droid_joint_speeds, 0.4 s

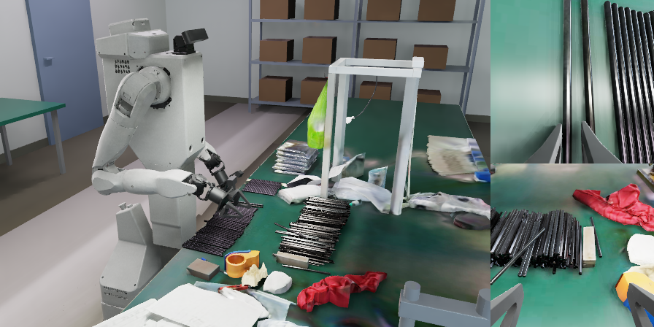R joints 30 -3 -4 126 -5 -27 1, 450 -250 167, 93 0 -36, -1 -100 -2, 89. L joints -41 33 -23 -127 49 23 -34, 252 140 17, 60 -20 -78, 0 -97 24, 16. Camera 961 -1656 903, -32 88 -34, 94 34 0

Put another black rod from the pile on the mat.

[0.00, 0.00, 0.00, 0.00, 0.00, 0.00, 0.00, 0.01, 0.01, 0.01, -0.02, -0.01, 0.01, 0.00, -0.02, 0.83]
